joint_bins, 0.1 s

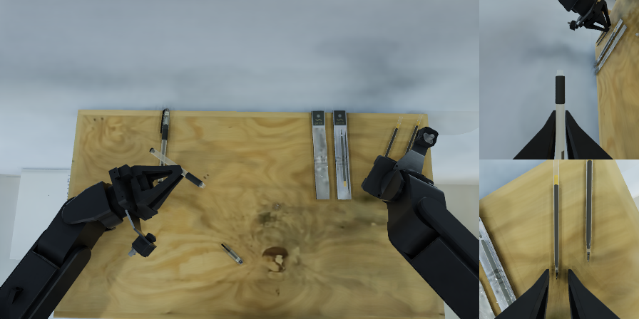R joints -43 48 66 -88 -97 -54 29, 482 -328 16, 41 -2 -91, -39 -91 -16, 20. L joints 19 -24 -39 80 -45 6 37, 455 42 113, 44 -89 12, -15 -21 -97, 10. Camera 312 -73 826, 23 2 -97, 3 -100 -1

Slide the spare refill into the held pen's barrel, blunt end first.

131 128 128 127 132 125 116 55 128 128 128 128 128 128 128 0
